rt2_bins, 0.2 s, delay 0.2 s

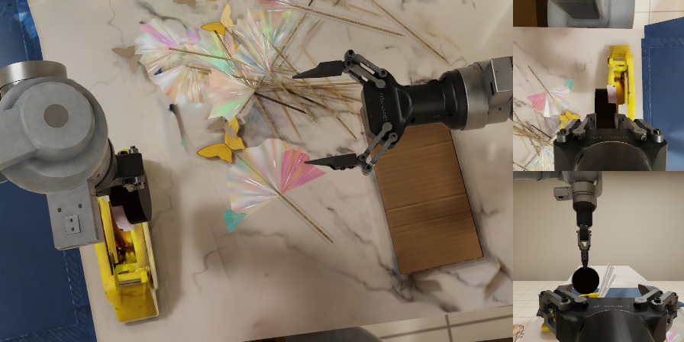R 390 -60 224, 0 100 0, 100 0 -1, 102. L 337 154 214, 1 -8 -100, -5 100 -8, 29. Camera 153 21 1168, 19 -2 -98, -13 -99 0

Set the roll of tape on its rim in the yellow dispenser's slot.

0 128 128 128 128 128 128 0 126 132 126 130 127 128 255
